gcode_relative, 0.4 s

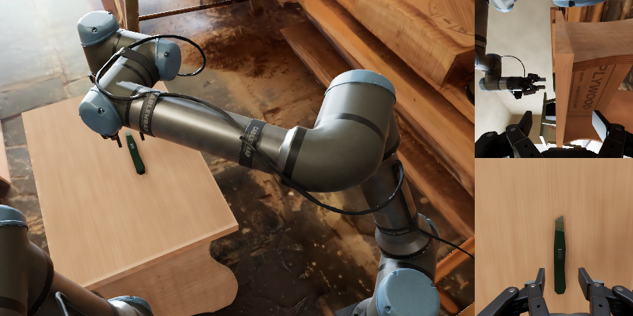R 556 154 647, -1 -1 -100, 4 -100 1, 51. L 316 431 574, 59 -81 1, 0 -1 -100, 87. Camera -165 152 1417, 58 -22 -78, -35 -94 0

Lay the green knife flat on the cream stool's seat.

T1 G91 G1 X0.1 Y0.1 Z36.3 A0.0 B0.0 C0.0 S51.1
T2 G91 G1 X0.0 Y0.0 Z0.0 A0.0 B0.0 C0.0 S87.3
